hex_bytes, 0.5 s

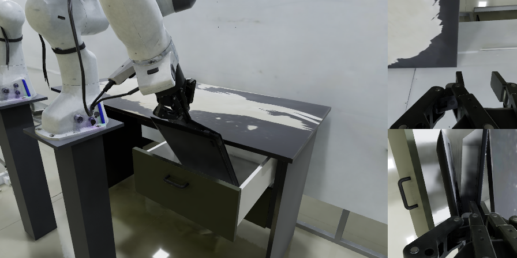R -16 226 614, 30 83 46, 60 -54 59, 6. L -612 -51 1437, 28 87 40, -81 -1 58, 40. Camera 665, 1 39 92, 100 -3 0

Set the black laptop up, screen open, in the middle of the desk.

8479B87E6A6179B80EFE78008008008008008008A4
